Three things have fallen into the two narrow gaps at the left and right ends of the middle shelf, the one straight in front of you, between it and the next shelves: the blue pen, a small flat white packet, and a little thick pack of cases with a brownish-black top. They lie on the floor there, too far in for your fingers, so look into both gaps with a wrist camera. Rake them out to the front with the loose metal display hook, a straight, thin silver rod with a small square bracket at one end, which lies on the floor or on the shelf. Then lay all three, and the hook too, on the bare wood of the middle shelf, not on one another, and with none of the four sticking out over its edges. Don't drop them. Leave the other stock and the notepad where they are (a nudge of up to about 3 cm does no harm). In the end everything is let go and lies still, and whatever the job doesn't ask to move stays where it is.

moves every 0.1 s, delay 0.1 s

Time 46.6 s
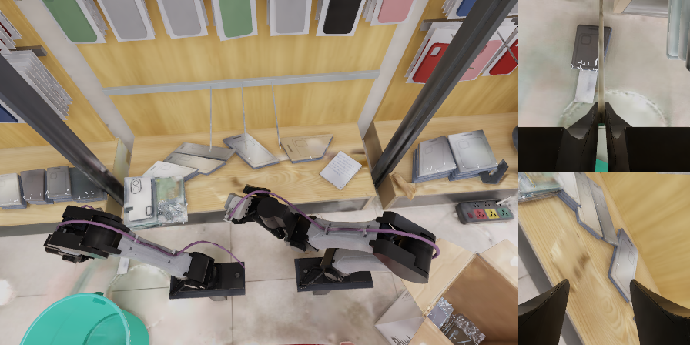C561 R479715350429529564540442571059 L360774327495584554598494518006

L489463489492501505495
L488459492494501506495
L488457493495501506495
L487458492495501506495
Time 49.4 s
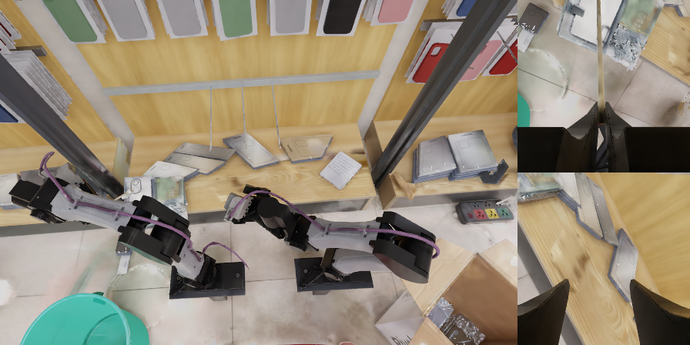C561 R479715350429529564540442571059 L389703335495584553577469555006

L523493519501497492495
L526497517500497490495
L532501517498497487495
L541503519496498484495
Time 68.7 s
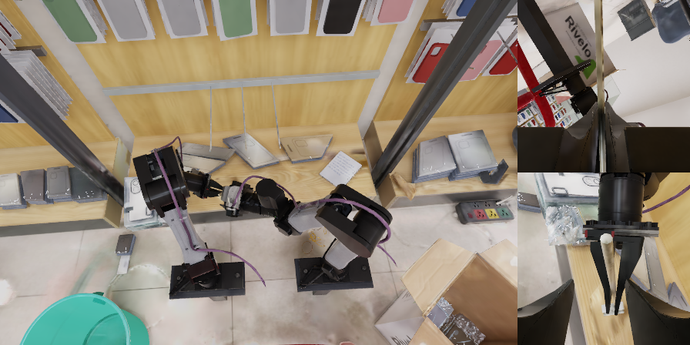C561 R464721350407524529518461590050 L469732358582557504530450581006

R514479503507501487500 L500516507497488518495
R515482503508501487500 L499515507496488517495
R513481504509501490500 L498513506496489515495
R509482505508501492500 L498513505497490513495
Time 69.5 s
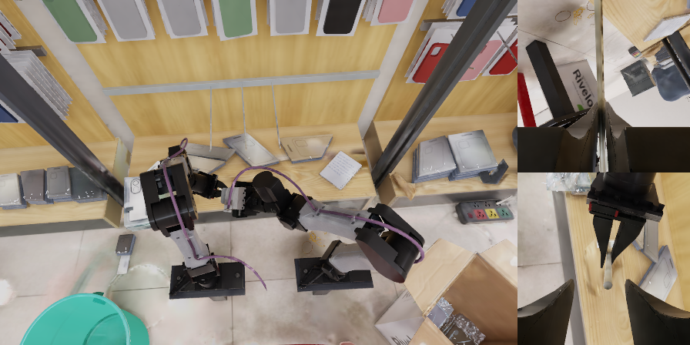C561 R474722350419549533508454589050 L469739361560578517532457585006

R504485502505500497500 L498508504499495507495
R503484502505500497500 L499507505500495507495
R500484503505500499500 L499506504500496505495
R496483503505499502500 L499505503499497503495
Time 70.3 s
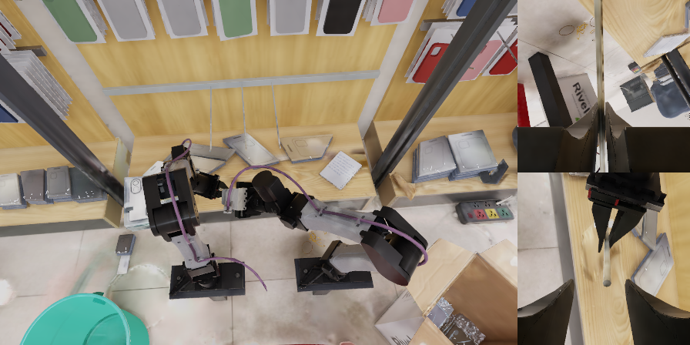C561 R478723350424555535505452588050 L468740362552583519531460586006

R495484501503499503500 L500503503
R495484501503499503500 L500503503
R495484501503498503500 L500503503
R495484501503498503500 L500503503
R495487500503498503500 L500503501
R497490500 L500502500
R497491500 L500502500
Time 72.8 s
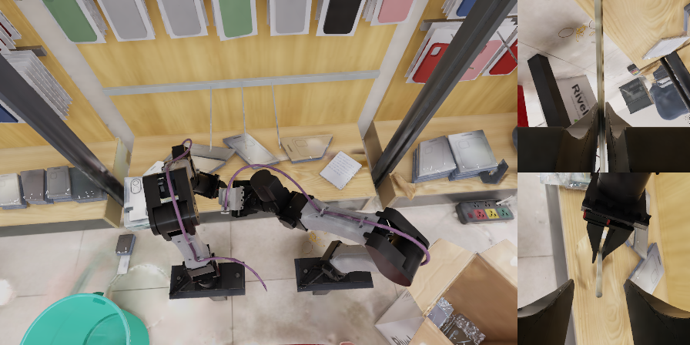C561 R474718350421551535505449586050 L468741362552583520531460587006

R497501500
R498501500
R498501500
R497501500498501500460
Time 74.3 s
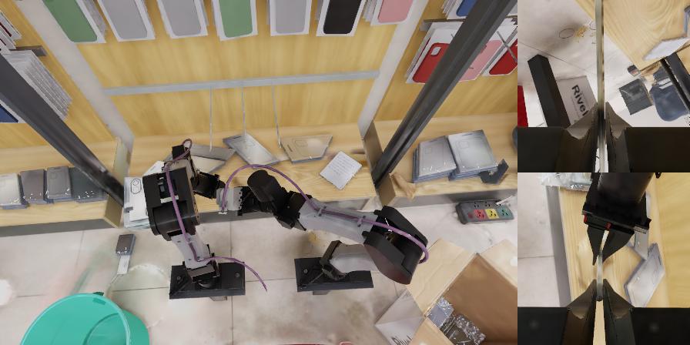C561 R473718349422552535505449586006 L468741362551584520530461587006

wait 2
L502499500
L502499500501500499525
L501499500501500499525
L501499500501500499519
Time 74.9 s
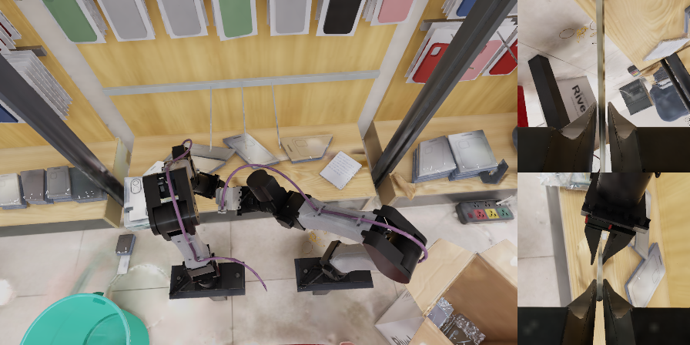C561 R473718350423552536505449586006 L468741362552583520530461587029

R500498499 L500498502
R499498499 L500499502
R499498499 L500499502
R500498499
R500498499
R500499498 L488497505
R500499499 L477495508
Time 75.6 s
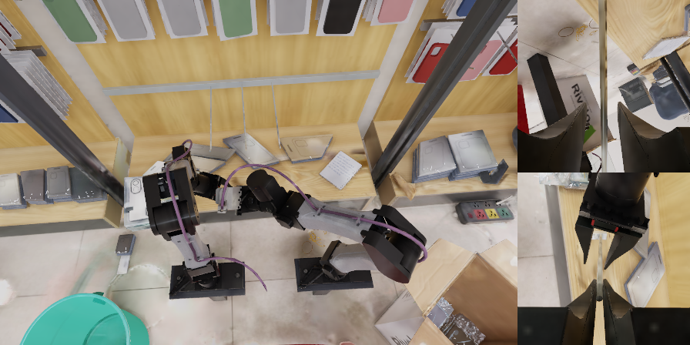C561 R473718350423552536505449586006 L468741362552583520530460587030

R508494497 L464493510503500503500
R517489495499501502495 L455492511506500505500
R516487495 L463494509506501505500
R522486506500504507495 L462497503507501508500
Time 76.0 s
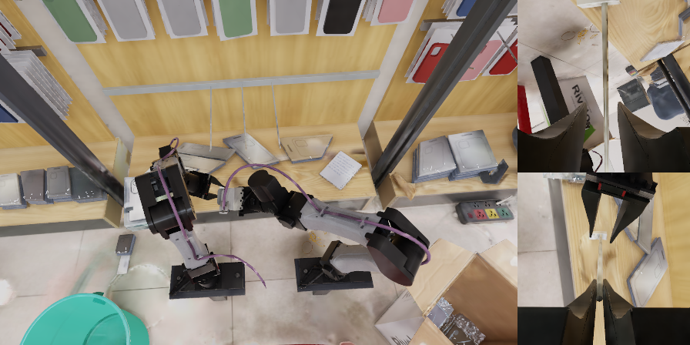C561 R476717349423553536506450586006 L459740363551583522529459587030

R530496513496507507495 L458499496507501511500
R538502516494509507495 L451499492508500514500
R527509504493504505495 L463497494506501512500
R526512502493503505495 L464495490506502513505
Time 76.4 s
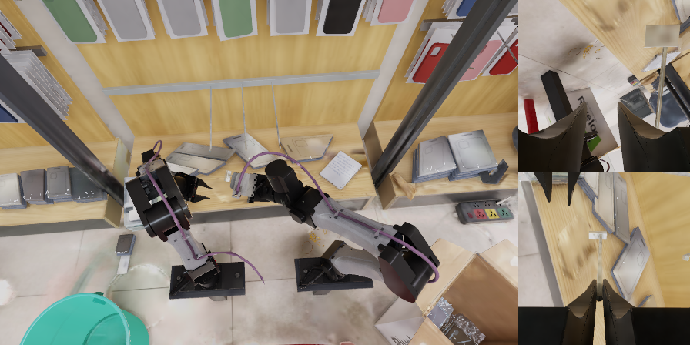C561 R486710358424546547522451584006 L447740361544585528532456584030

R530513504493505505495 L462496486506501513505
R537512510493508507495 L453496483506500515500
R526511503494504505495 L465497485504501513500
R525512502494504506495 L467498483503502513500
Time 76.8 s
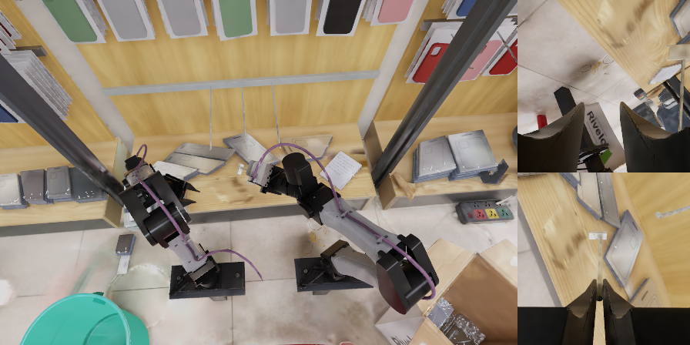C561 R496711365428544553534456583006 L436740357535587533536455582034

R528511504494505506495 L465498479503501513500
R536511508494509507495 L457497475503500514500
R525510502496505506495 L467497480502501512500
R524511501496505506495 L469497479502502512506
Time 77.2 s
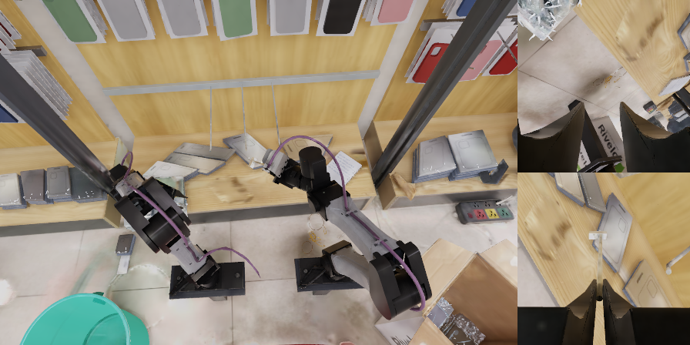C561 R505711370432543559545460580006 L427740353527589536539455580034

R527510503496506506495 L467497476502502513506
R535511507495509507495 L460497472502500514500
R524511501496505506495 L470497477500501512500
R523513500495505506495 L471498477500502512500
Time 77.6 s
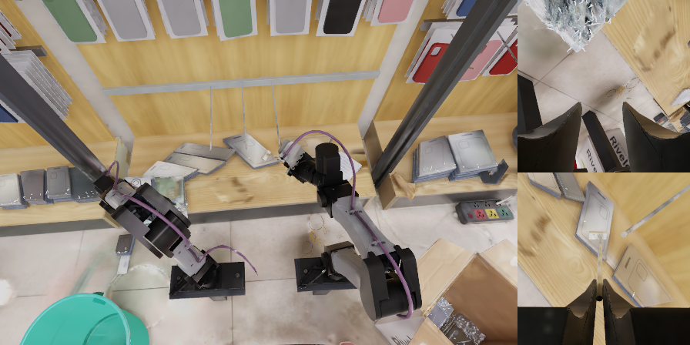C561 R516710376438540568557463574006 L417739346519590539543457579040

R526515501494506506495 L467498475501502512500
R534516505494509507495 L461497470501501514500
R523514501495506506495 L469497477500502512500
R523512500495505506495 L468497480501504513508
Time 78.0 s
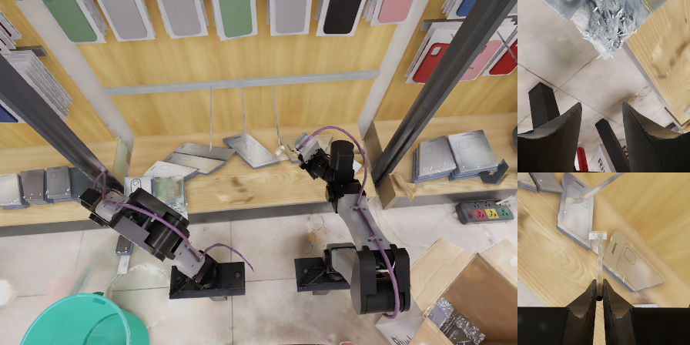C561 R527711381445539574567467567006 L409740338512591540546459579040

R526510501495506507495 L462498479502504514508
R534509505496509508495 L455498475502504515505
R522505503498506506495 L465498482501504512500
R523502504498506507495 L462501485501506512505
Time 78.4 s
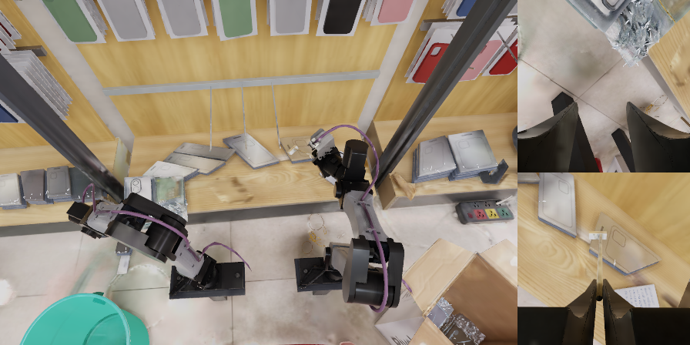C561 R539714384454540579577474558006 L400741331503591542552463577047

R527500505499507507495 L458504486502507512505
R536499508499510508495 L451506483503507513500
R524497506500506506495 L462502487502506510500
R524497505500506507495 L463505491503508510505
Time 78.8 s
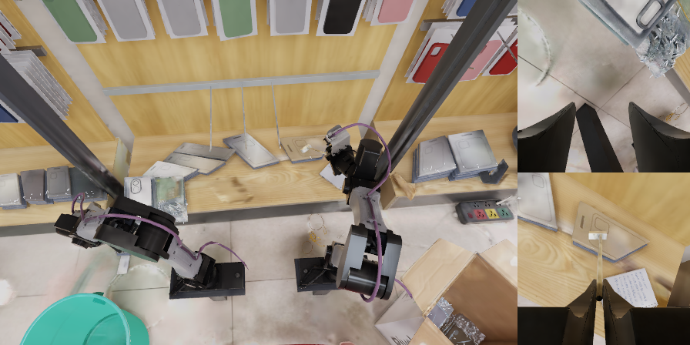C561 R549715386461540583584479549006 L391744326498590543558466574052

R528497505500506508495 L460509493504510511505
R536498506499509509495 L455514491504511511500
R524498504500506507495 L466509492503509508500
R524498503501506507495 L466511495503511509500
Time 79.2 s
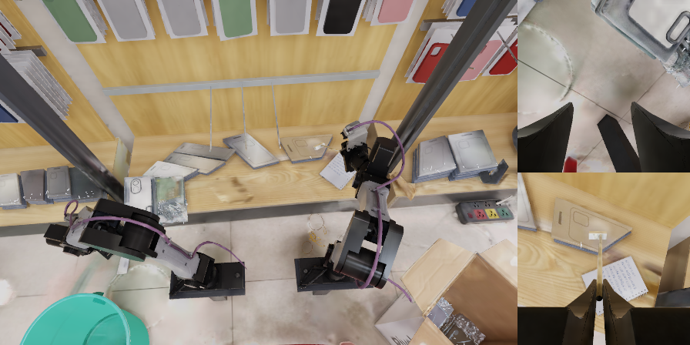C561 R561715389470540586591485539006 L382749323495589546567469568056

R528499503500507508495 L463515496503512510500
R537500504500509509495 L458522495503513511500
R525499503500506507495 L469516495502510508500
R525500501501506508495 L471518496502511508507
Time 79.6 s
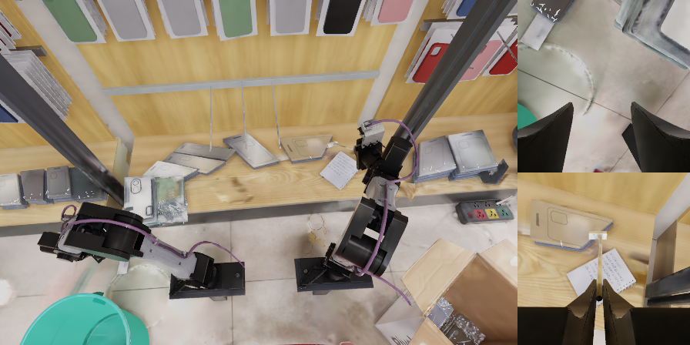C561 R574716391479540589596492526006 L373757321495588548577472558056

R529501501501507509495 L468521497502512510507
R538503501500509510495 L465528497502514510505
R525502501500506508495 L474521496501511507500
R524501501501506508495 L475522497501511508500
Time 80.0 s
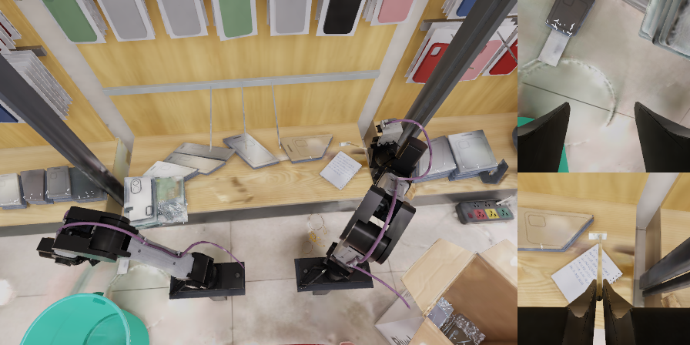C561 R586717392487540591599499514006 L367766321497587549585476547064

R528501500502507509495 L473525497502512509500
R538504500501510510495 L472533497502513509500
R525504499501506509495 L479525496501510506500
R524505499501506509495 L481526497501511507505
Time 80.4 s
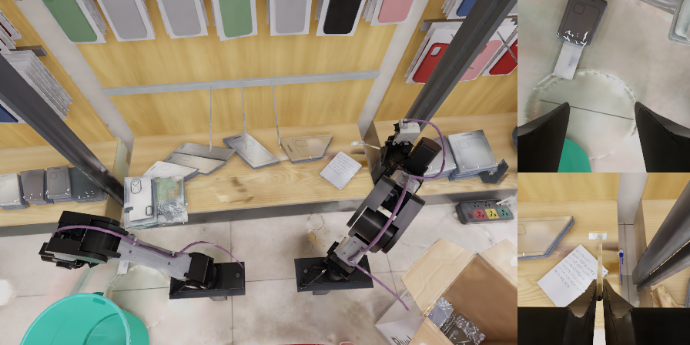C561 R596718393494540592600505504006 L362775321498587550591481537064

R529505498502507510495 L478528498501512509505
R538507498502509511495 L478536497501514509500
R526506497502506509495 L485528496501511506500
R509502498502502507495 L486528496501511506500
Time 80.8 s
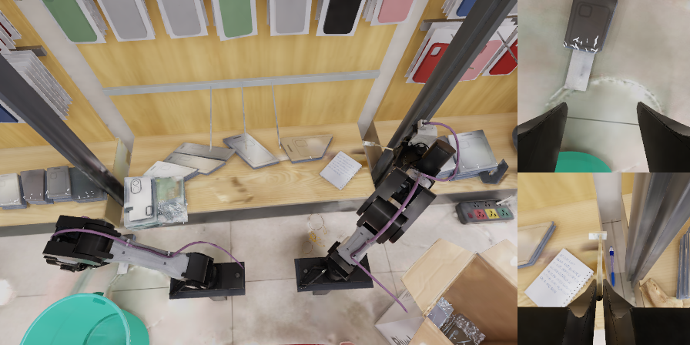C561 R608721393501540592599512493006 L359786321500586550596485525068

R498499499502499504495 L483530497501512508500
R496497500502498503495 L483535497501513509500
R496498500502497502495 L489529497500510506500
R496498500502497502495 L492524497500509505500
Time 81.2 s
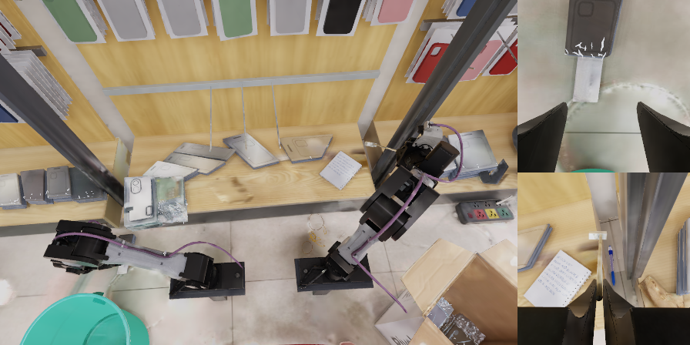C561 R609721393503540592598516490006 L357797321502587550599490513068

R496498500502497502495 L489520497500508506500
R496498500502497502495 L488519497500507506500
R496498499502497502495 L491518497500506505500
R496499499502497502495 L492515497500505504500
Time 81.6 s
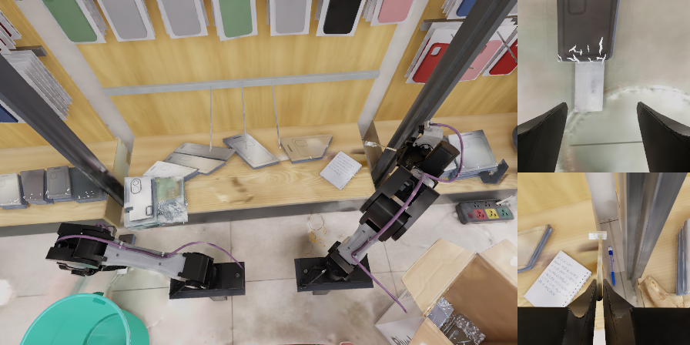C561 R610721393503540592598516490006 L357804320503587550600494505068

R496499499502497501495 L491512497500504504500
R496499499502497501495 L491511497500504504500
R496499499501497502495 L491510497500503503500
R496500499501497502495 L492511497500503503500
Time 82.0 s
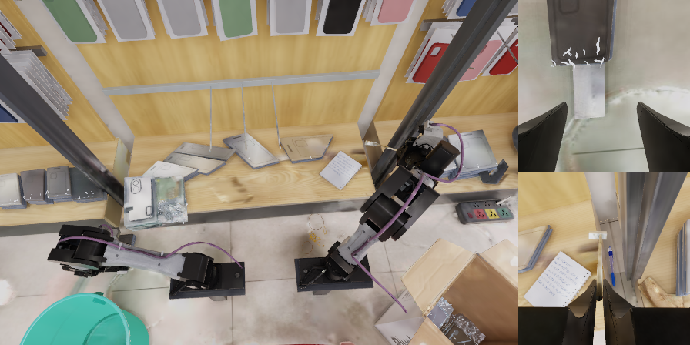C561 R610721393503540592598516490006 L357807320504587550600496499068

R496499499501497502495 L492511497500503503500
R495500499501497502495 L493508497500502503500
R495500499501497502495 L492505497
R495501498501497502495 L492502498
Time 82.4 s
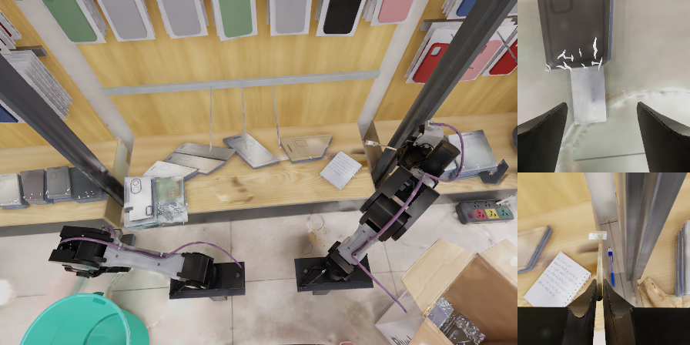C561 R610721394503539592598516490006 L357810320505587550600497496068

R495501498501497502495 L492502497
R495501498501497502495 L493502497
R495501499501497502495 L493502497
R495501499501497502495 L493502497
R496501498501498502495 L493502497
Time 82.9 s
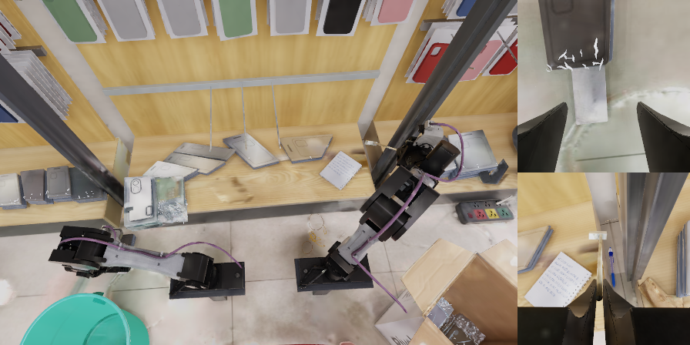C561 R609720394502539592598516491006 L357810320505587550600497496068

R496501498 L493502497
R496501498 L494502497
R496501498 L496501497
R496501498 L497501497
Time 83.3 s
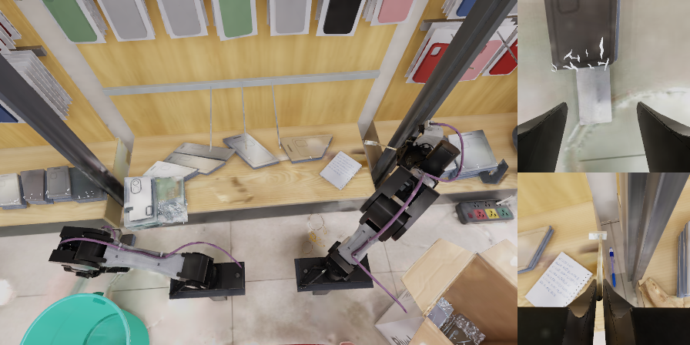C561 R609720394502539592598516491006 L356810320503587550600498496068

R496501498 L498500499
R497502498
R498502498
R498502498
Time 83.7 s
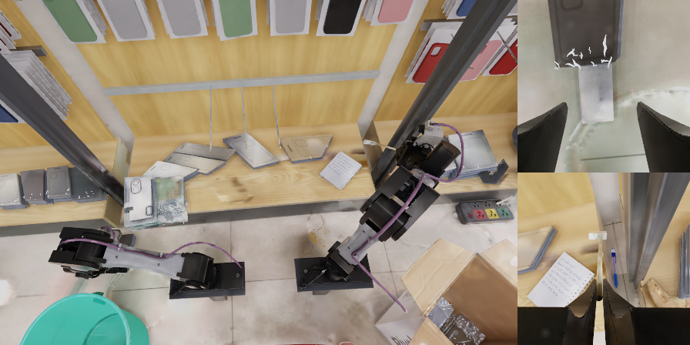C561 R609720394501538592598517492006 L355810320503587550600499496068

R498502498
R498503498
R499503498
R499503498
R499503498
R499503498
R499503498
R498503499
R498503499
R498503499
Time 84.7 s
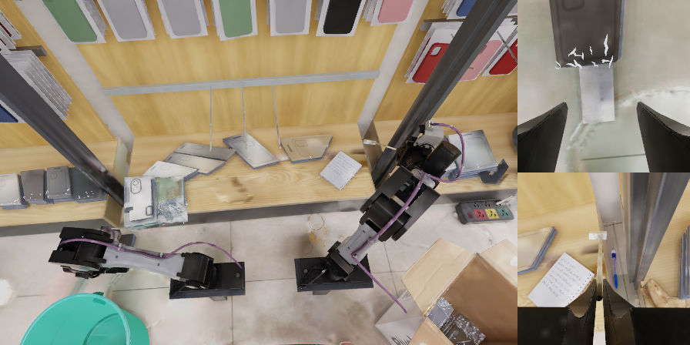C561 R609720394500538592598517493006 L355810320503587550600499496068

R498503498
R498503499 L498508501499499499500
R498503499 L496513502
R498503499 L498514502
R498503499 L501513502500498499500
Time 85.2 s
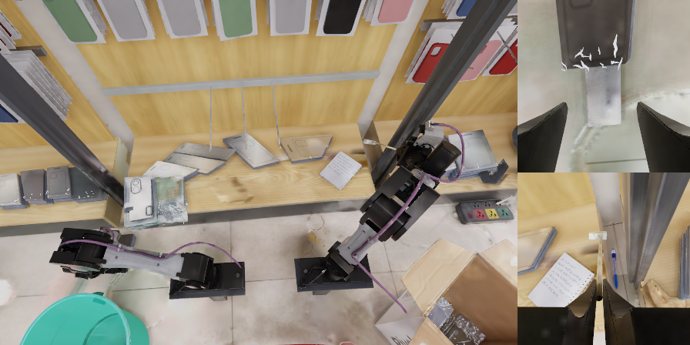C561 R609720394500538592598517493006 L354813320502587549600500496068

R498503498 L501510503
R498503499 L499509503
R498503499 L499506503
R498503499 L498506504
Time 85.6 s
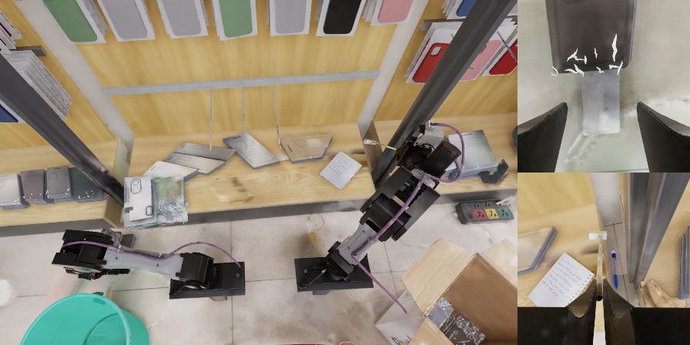C561 R609720394500538592598517493006 L354817320503587549600498498068

R498503499 L499506504
R498503499 L499508503
R498503498 L501507503
R498503499 L503507503500500499460
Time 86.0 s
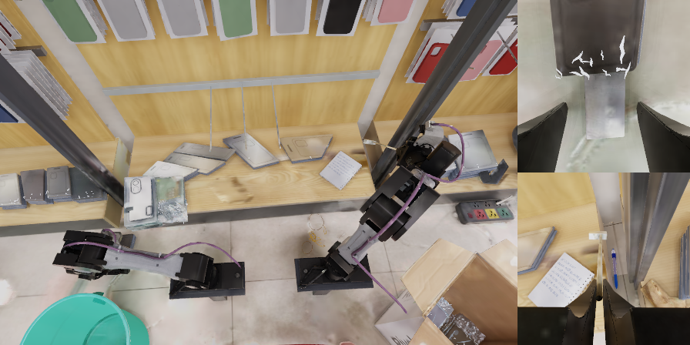C561 R609720394500538592598517493006 L353818320502587549600499498068

R498503499 L505507502500500498460
R499502499 L507507502500500498460
R499502499 L507507502500501498462
R499502499 L508507502500501498462
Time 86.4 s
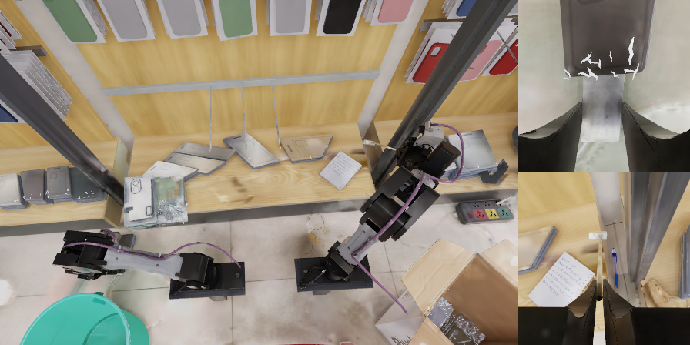C561 R609720393500538592598517492006 L352818320501587550600500499038

R499502499 L508507501500501499462
R499502499 L508507502
L508507502
L508507502
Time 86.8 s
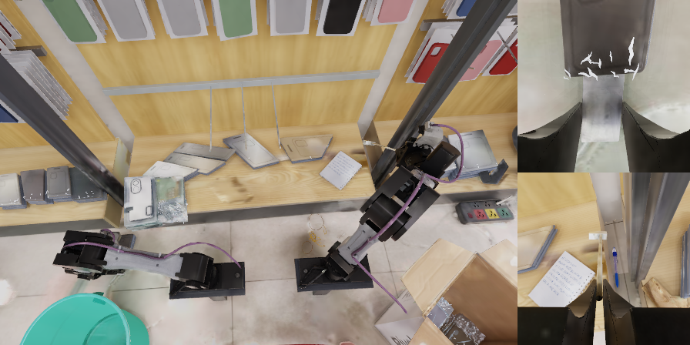C561 R609721393500538592598518492006 L352818320501587550600500499038

L508507501
L508507502
L508507502
L508507502
L508507502
R500505514500498492495 L508500495496501499490
R501510528500497484495 L508494488492501499490
R501512526498498486495 L507493488492501499490
R500516528497499485495 L506479486490501499490
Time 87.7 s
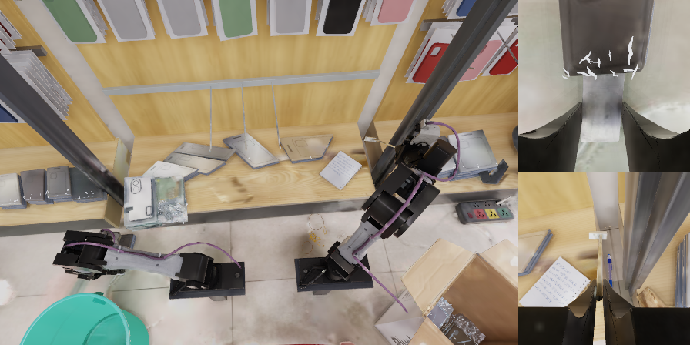C561 R607723399500537593599510496006 L352818319501588548600499499038

R506512532498500481495 L503465486489501500490
R507515531498500483495 L499451488490500502490
R507518527497501487495 L488440494492501505490
R512509521499502490495 L486446498495501505490
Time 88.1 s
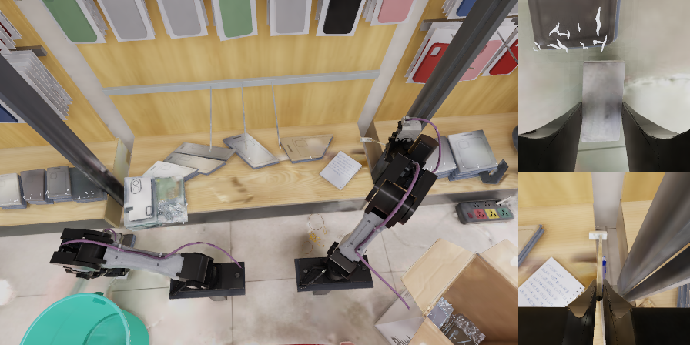C561 R605730405501539592600500499006 L357812315505592540600495499038

R512507519499503491495 L491448499497498504490
R509513517497503493495 L501450498499495502490
R507518517496502494495 L507447498500493500490
R506523515495502495495 L506443500501491501490
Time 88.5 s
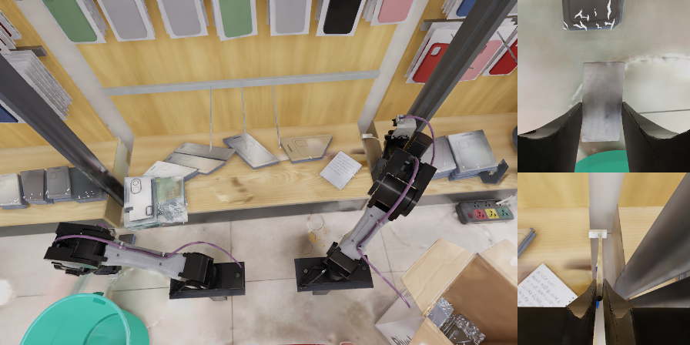C561 R605733411502538593600495500006 L356797313503593537600496502038

R505528513494503495495 L507442500502490501490
R504525514495502495495 L510443498502489500490
R504508515499501494495 L508457499502491500490
R504503518501501495495 L512459500503491500490
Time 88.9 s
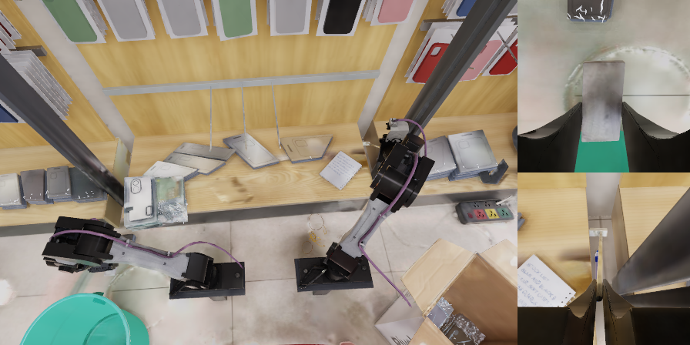C561 R605745411505545589600494498006 L358783313499593537599497510038

R505505520501501496495 L519458502504491499490
R505511520500502496495 L523452504505490499490
R505506516500502497495 L513459505505492501490
R505506516500502497495 L516461507506493501490
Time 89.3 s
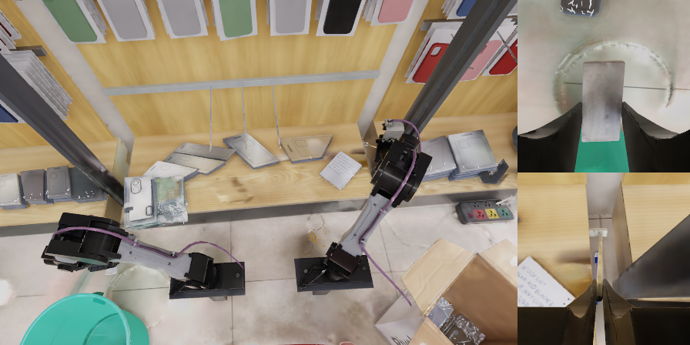C561 R604749414505546589600493498006 L363774313498592538598495517038

R505506519501502497495 L525463509506493499490
R505511521500503498495 L532459511506492498490
R505507516500503498495 L521466511506494500490
R505507516500504499495 L523468514506495500490
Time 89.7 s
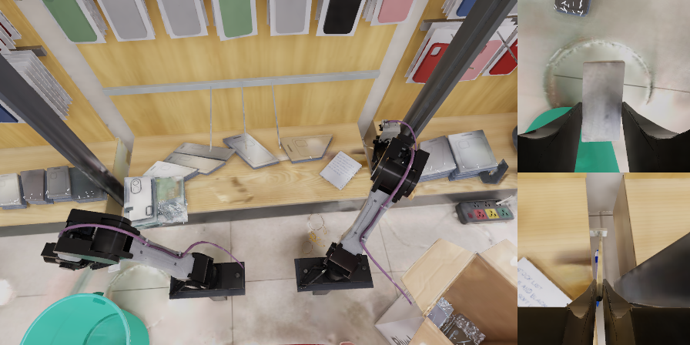C561 R604755416506548587600493497006 L369763313494591541597495525038

R504508517501504499495 L532471517507496498490
R503512519500504499495 L539468521507496497490
R504508515500503499495 L528473519506497499490
R504508513500503499495 L530476521507498499490
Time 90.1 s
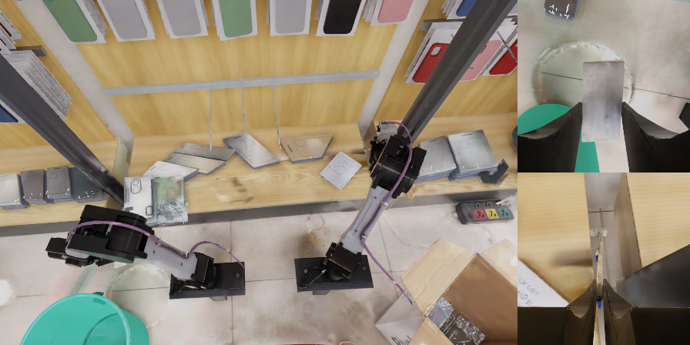C561 R604760418507550586600494495006 L377756317494590544595492529038

R504508513500503499495 L537480523507499497490
R504512513 L543478527508500497490
R504508512500502499495 L531481522507500499490
R504508511500502500495 L532484522507501498490
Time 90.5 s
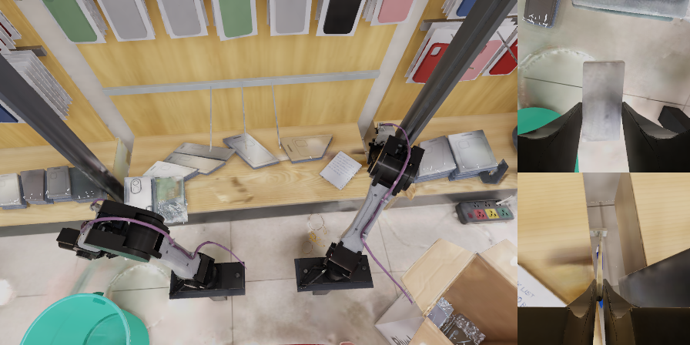C561 R604765418508551585600495494006 L387752322495588548595489529038

R504508511500502500495 L537487524507503498490
R504512510499502500495 L543486529508504498490
R504509509 L531487523507503499490
R503506509 L530490523507504498490
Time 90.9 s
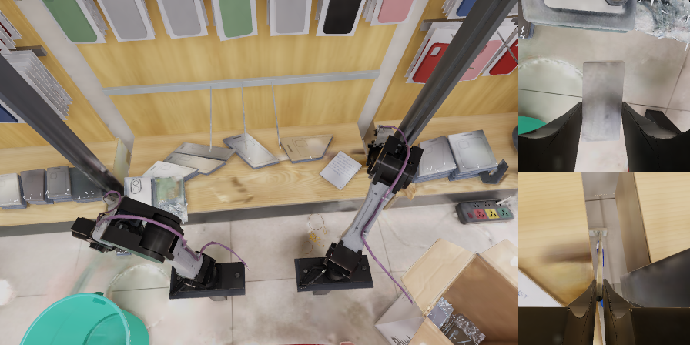C561 R604768419508552585600496493006 L396750328499586551596486526038

R502508507499502500495 L535493525507506498490
R502510506 L544494529507508497490
R502510505 L533493522507506498490
R501509500497502500495 L532495521506506497490
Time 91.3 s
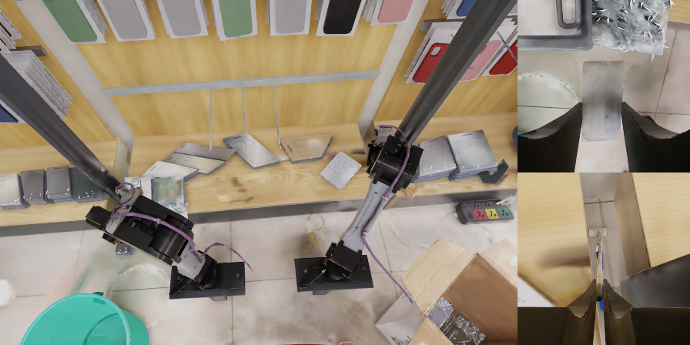C561 R605769420508551585600496492006 L405749335503584554597484519038

R501509495497502500495 L536497523506509497490
R501509491496502500495 L544498528506512497490
R501509491496502500495 L533496520506508498490
R500509485495501500495 L533497519505509498490
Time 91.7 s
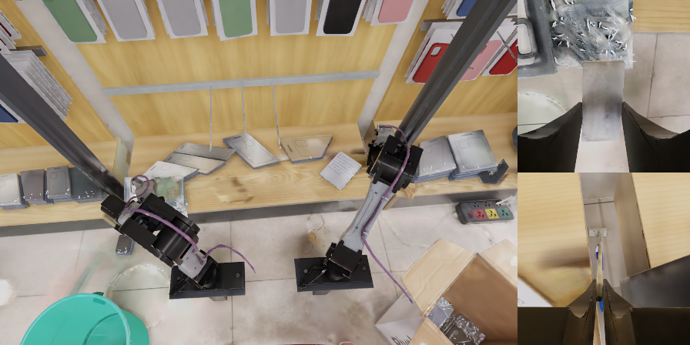C561 R605769420508551585600496492006 L415749343511582556598482507038

R499508478495500500495 L536499522505511498490
R499507472494500500495 L543501526505514497490
R500504478495499499495 L534501517503509497490
R501500480495499498495 L534504515502510497490
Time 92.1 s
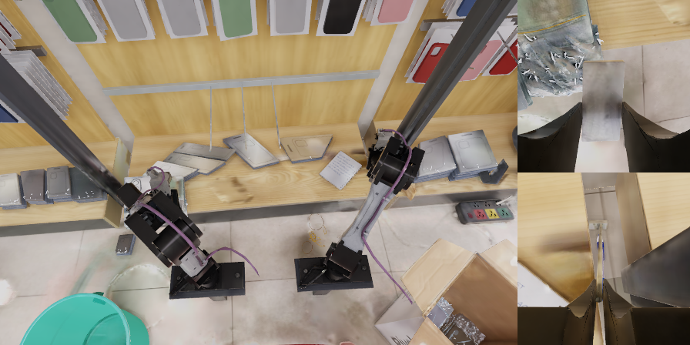C561 R605771414508554584600497493006 L423750351518580557598483494038

R502497479495498498495 L537508517501512497490
R502496476495498498495 L543511521500515498490
R502496482497498498495 L534509512499510497490
R501496483497498498495 L530510513499509499490
